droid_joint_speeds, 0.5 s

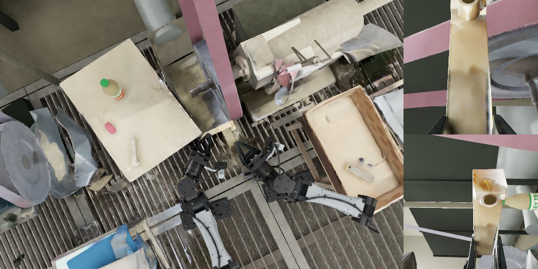R joints 54 34 26 12 28 87, 225 -7 316, 90 43 5, 6 1 -100, 71. L joints 6 45 26 20 49 89, 281 84 302, 74 -68 2, 2 -1 -100, 27. Camera 222 127 1487, 6 -2 -100, -32 -95 0

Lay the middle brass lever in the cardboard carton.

[0.00, 0.00, 0.01, -0.01, 0.00, 0.00, 0.26, 0.01, 0.01, -0.01, 0.01, 0.02, 0.00, 1.00]
